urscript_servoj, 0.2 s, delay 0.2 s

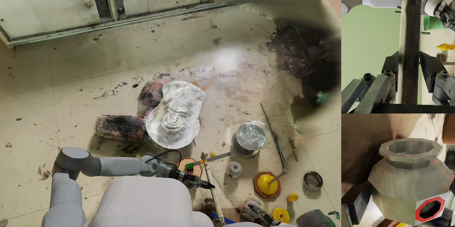R joints -40 33 -99 43 -29 2 72, 208 -448 44, 57 59 -57, 29 51 81, 90. L joints 13 -70 80 -71 58 -24 -45, 255 -218 275, -26 -97 0, 0 0 -100, 26. Camera -7 -37 1476, 45 1 -89, 5 -100 2
servoj([-0.6958, 0.5805, -1.7197, 0.7583, -0.4984, 0.0288, 1.2502]) # right
rq_move(28) # right
servoj([0.2332, -1.2185, 1.4027, -1.2378, 1.0069, -0.4244, -0.7846]) # left
rq_move(190) # left

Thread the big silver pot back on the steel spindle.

servoj([-0.5674, 0.4442, -1.7408, 0.9819, -0.5696, -0.0045, 1.1387]) # right
rq_move(131) # right
rq_move(255) # left
